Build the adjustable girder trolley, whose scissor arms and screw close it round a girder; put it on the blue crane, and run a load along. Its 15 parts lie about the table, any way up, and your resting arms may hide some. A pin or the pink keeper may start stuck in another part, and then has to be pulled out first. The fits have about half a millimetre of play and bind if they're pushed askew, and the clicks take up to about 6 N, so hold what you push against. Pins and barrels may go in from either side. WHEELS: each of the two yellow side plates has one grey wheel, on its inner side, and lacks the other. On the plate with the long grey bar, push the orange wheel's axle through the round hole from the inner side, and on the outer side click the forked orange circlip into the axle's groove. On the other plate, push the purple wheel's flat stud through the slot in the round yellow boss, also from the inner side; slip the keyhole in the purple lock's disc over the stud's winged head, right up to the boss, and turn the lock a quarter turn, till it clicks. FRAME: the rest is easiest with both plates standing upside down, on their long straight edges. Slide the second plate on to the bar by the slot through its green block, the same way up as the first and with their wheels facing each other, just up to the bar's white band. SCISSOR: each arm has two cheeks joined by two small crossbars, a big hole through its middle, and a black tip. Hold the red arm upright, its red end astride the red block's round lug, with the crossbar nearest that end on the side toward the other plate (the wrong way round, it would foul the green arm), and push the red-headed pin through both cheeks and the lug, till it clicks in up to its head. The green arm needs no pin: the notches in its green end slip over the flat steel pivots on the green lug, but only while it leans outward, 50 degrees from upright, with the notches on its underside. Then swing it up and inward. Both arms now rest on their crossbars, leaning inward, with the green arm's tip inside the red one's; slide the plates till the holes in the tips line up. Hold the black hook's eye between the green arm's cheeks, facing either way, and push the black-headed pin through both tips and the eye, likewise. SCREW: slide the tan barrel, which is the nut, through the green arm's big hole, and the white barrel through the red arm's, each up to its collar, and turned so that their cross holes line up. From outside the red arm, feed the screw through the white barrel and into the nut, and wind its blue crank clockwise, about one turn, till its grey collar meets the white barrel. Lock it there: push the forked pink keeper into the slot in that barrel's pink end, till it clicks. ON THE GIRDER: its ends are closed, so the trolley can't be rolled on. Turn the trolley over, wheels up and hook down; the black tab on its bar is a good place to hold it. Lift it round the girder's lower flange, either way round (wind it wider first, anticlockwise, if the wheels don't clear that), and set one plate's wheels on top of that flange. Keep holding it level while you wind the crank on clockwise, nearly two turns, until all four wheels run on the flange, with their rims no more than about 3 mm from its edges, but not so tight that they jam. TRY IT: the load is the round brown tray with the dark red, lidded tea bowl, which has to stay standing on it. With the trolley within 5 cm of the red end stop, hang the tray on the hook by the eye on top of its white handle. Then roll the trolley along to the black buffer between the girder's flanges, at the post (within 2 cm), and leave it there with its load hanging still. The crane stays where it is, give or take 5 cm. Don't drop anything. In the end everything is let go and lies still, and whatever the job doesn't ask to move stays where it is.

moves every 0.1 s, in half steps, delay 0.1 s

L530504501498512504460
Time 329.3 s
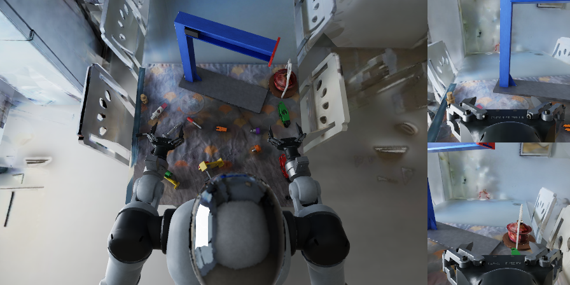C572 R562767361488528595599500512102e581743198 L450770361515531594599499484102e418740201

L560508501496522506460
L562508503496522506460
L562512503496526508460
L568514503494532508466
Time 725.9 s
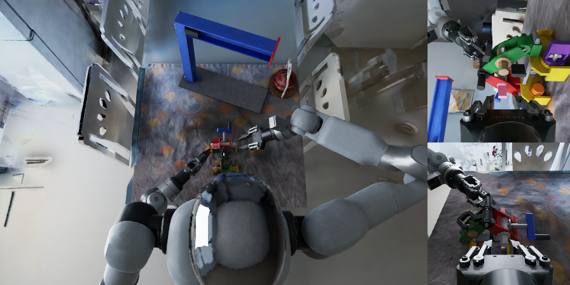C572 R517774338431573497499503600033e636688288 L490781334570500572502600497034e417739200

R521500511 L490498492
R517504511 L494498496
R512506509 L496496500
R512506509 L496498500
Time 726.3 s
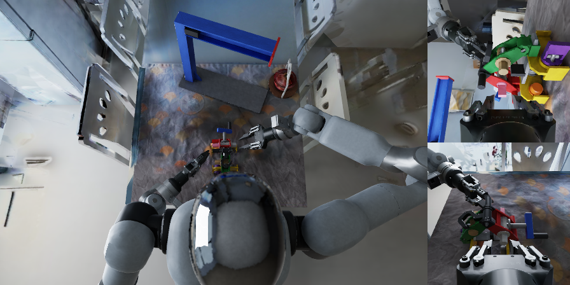C572 R518773338431572497499503600033e637688287 L489781333570500572502600497034e416738199

R513508511 L496498500
R513508511 L496498500
R513508511 L496498500
R513508511 L496498500
R513508511
R513508511
R510506510
R508504506
R506504502
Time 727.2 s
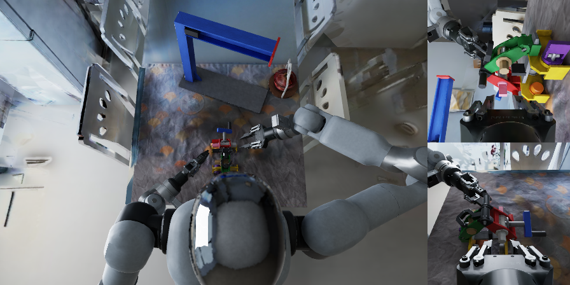C572 R519773339432573498500503600033e637688287 L489780333569500572502600498034e416738199

R504502502
R502502500
hold
L500498500486504495485
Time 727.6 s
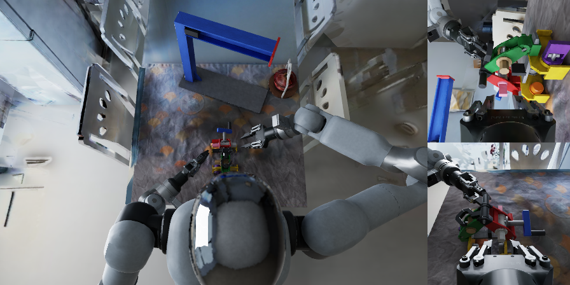C572 R519774339432573498500503600033e637688287 L489780333569500572502600498034e416738199

L502496500471510489485
L504492502469514489490
L504492502471514489500e438492535
L502494504471512487500e422488546
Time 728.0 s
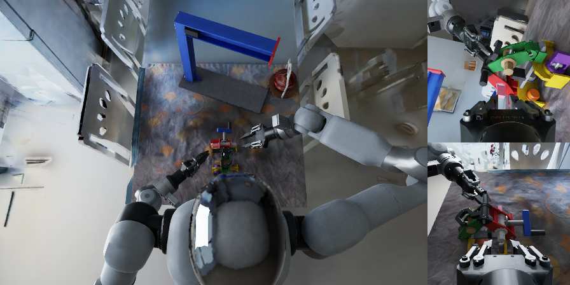C572 R519774339432573498500503600033e637688287 L489780333574508566510597477021e412737201

L508502498469514487500
L510502496469516487500
L506502500469516489500e438490555
L504504500469514489500e439488559
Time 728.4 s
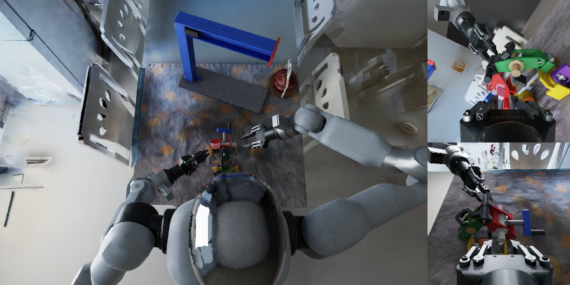C572 R519774339432573498500503600033e637688287 L489780333581515556516587454021e399735210

L504508498469514489500
L504510498467514489500
L502512500469514489500
L502512498469514489500e492514542
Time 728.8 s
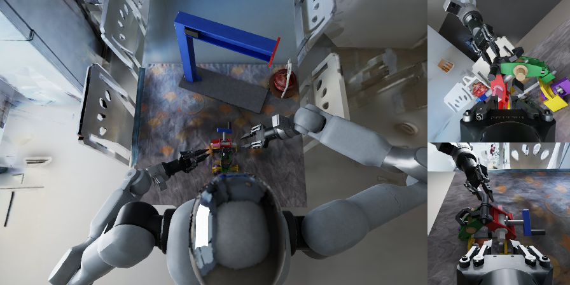C572 R519774339432573498500503600033e637688287 L490781333588519544518572433021e389733222

L502514498467514489500e504522536
L500510504469512487500
L498514504469512487500
L498520500467514489500e512526540
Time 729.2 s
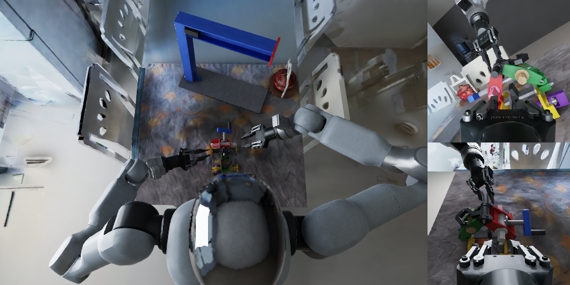C572 R519774339432573498500503600033e637688287 L491782333594518530517552417021e387736231

L500520500467514489500e527538531
L500514506467510487500
L498518504467512489500
L500522500467514489500e538538534
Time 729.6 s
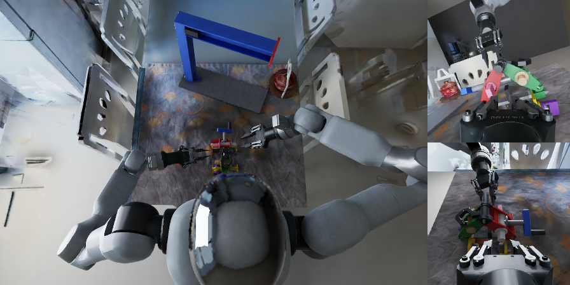C572 R519774339432573498500503600033e637688287 L491784332598515517512529405021e390741239

L498522502467512489500e553548528
L498512508482504493500
L496514508488504497500
L500514502484506493500e543532514
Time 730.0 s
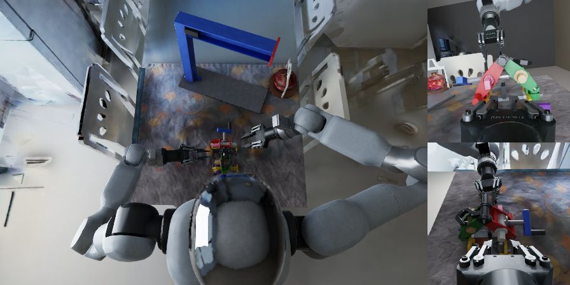C572 R519774339432573498500503600033e637688287 L491787332599511507506511401021e396747245

L502518502482506493500e553538514
L500514504486504495500
L496506506494502498500
L500504502
